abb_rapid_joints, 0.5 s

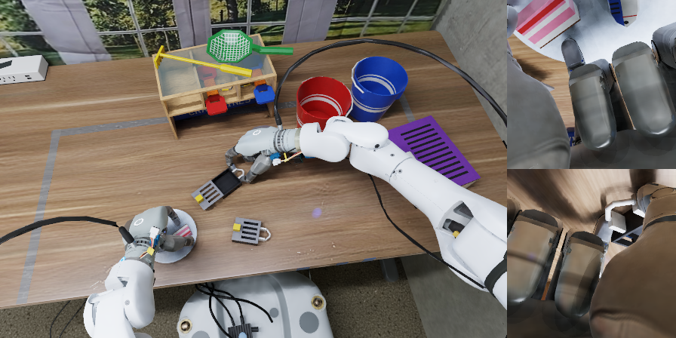R joints -14 -33 -59 -60 -27 34 18, 548 -15 9, -16 26 -95, -85 -53 0, 27, tips -57 -143 233, -53 -179 234, -23 -143 136, -2 -144 133, 17 -150 125. L joints 74 36 29 -134 61 50 -34, 405 139 28, -3 -22 -97, 84 53 -14, 39, tips -81 139 220, -81 189 221, -45 148 126, -24 151 123, -4 157 116. Camera 158 3 772, 46 -6 -89, -15 -99 -1
T_ROB_R: MoveAbsJ [-14.3,-33.0,-59.2,-60.4,-27.0,34.3,17.6], vmax, fine, tool0;
T_ROB_R: g_MoveTo 27.0;
T_ROB_R: Set_thumb [-56.7,-143.1,233.1];
T_ROB_R: Set_index [-53.0,-179.0,234.1];
T_ROB_R: Set_middle [-23.2,-142.5,136.3];
T_ROB_R: Set_ring [-2.2,-144.2,133.0];
T_ROB_R: Set_little [17.5,-150.2,125.2];
T_ROB_L: MoveAbsJ [74.4,36.2,29.1,-134.3,61.0,50.0,-33.9], vmax, fine, tool0;
T_ROB_L: g_MoveTo 38.8;
T_ROB_L: Set_thumb [-80.5,139.2,220.0];
T_ROB_L: Set_index [-81.0,189.1,221.5];
T_ROB_L: Set_middle [-44.9,148.0,125.8];
T_ROB_L: Set_ring [-24.1,150.6,123.1];
T_ROB_L: Set_little [-4.4,156.8,115.8];

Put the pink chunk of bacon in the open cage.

T_ROB_R: g_MoveTo 0.0;
T_ROB_L: MoveAbsJ [74.5,36.0,28.7,-133.3,60.0,49.1,-33.0], vmax, fine, tool0;
T_ROB_L: g_MoveTo 26.7;
T_ROB_L: Set_thumb [-77.9,144.6,218.6];
T_ROB_L: Set_index [-78.1,182.2,220.2];
